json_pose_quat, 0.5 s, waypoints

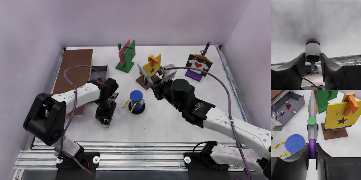R 284 -55 226, 81 54 -23, 56 -83 0, 13. L 181 183 39, -7 0 -100, -18 -98 1, 31. Camera -133 7 827, 54 2 -84, 1 -100 -3
{"right": {"position": [0.284, -0.055, 0.226], "rotation": [0.180, -0.751, -0.228, -0.593], "gripper": 0.013}, "left": {"position": [0.181, 0.183, 0.039], "rotation": [0.004, 0.996, -0.089, -0.033], "gripper": 0.031}}

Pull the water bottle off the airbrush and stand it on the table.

{"right": {"gripper": 0.000}, "left": {"position": [0.169, 0.187, 0.032], "rotation": [0.001, 0.994, -0.093, -0.051], "gripper": 0.000}}
